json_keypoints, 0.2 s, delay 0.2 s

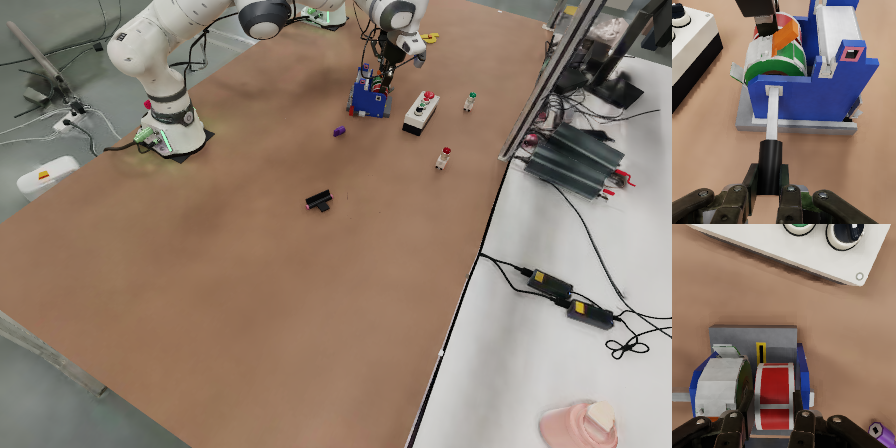R 495 -22 113, -13 -3 -99, 34 -94 -1, 34. L 431 137 90, 18 -58 -80, -94 -33 2, 20. Camera 859 -1163 863, -24 55 -80, 88 47 6
{"right": {"points": [510.0, -17.6, 232.0, 485.2, 4.0, 113.4, 503.9, -47.2, 112.7]}, "left": {"points": [409.0, 205.8, 185.2, 412.0, 129.9, 90.2, 450.0, 143.3, 89.2]}}

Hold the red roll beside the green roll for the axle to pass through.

{"right": {"points": [517.7, -15.7, 230.9, 492.9, -13.5, 113.1, 499.4, -32.4, 113.1]}, "left": {"points": [415.3, 190.8, 184.5, 428.1, 117.8, 89.6, 447.2, 124.5, 89.2]}}
